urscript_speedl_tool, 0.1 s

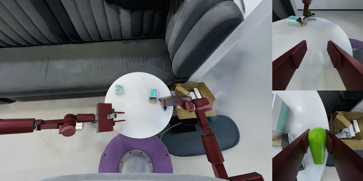R 236 798 252, -3 90 42, 100 0 9, 26. L -84 759 115, 86 50 11, 12 0 -99, 41. Base. Head 0 69. Camera 824, 0 93 36, 100 0 0

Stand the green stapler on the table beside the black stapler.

speedl(in_tool([-0.011, -0.007, 0.017, 0.00, 0.00, 0.00]), a=5) # right
rq_move(255) # right
speedl(in_tool([0.000, 0.000, 0.000, 0.00, 0.00, 0.00]), a=5) # left
rq_move(144) # left
set_base([0.000, 0.000, 0.00])
set_head([0.00, 0.00])
